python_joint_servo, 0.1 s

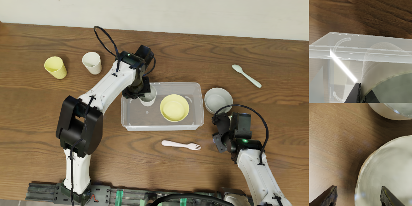R joints -3 69 30 -27 0 -32, 250 -265 48, 38 -2 -92, 44 -88 20, 46. L joints -24 120 100 -67 2 -35, 378 78 89, 3 -5 -100, 21 -98 5, 5. Camera 23 6 907, 37 1 -93, 6 -100 2
right.servo_j([-0.044, 1.205, 0.522, -0.476, -0.004, -0.563])
right.gripper.move(0.046)
left.servo_j([-0.424, 2.092, 1.746, -1.161, 0.041, -0.613])
left.gripper.move(0.005)

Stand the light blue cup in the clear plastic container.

right.servo_j([-0.042, 1.229, 0.519, -0.461, -0.007, -0.572])
left.servo_j([-0.434, 2.109, 1.717, -1.150, 0.028, -0.614])
left.gripper.move(0.000)
